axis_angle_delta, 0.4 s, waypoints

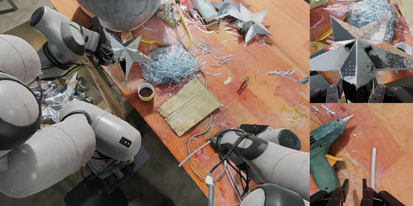R 379 -150 38, 0 0 -100, 71 -70 -1, 29. L 217 531 182, 43 -15 -89, -31 -95 1, 54. Camera 35 28 966, 22 25 -94, 75 -66 0

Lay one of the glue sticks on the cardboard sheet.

right position: -1.5 -4.5 1.9; rotation: 0.59 0.03 -0.81 0.2; gripper: 2.9
left position: 0.0 0.0 0.0; rotation: 0.85 0.49 0.19 0.1; gripper: 1.4
